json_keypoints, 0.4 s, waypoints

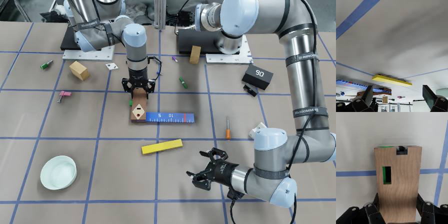R 355 -85 24, 19 0 -98, 1 100 0, 63. L 670 130 65, -44 -62 -64, 81 -58 0, 87. Camera 891 -2 803, -51 5 -86, 1 100 5
{"right": {"points": [332.3, -85.2, 141.6, 354.3, -126.6, 23.6, 355.2, -43.3, 23.9]}, "left": {"points": [723.2, 204.7, 142.0, 713.8, 98.6, 64.9, 626.4, 161.1, 64.4]}}

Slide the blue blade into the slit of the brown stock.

{"right": {"points": [331.6, -85.2, 138.9, 353.6, -106.7, 20.9, 354.0, -63.2, 21.1]}, "left": {"points": [723.0, 204.7, 141.7, 713.7, 98.5, 64.7, 626.2, 161.1, 64.2]}}
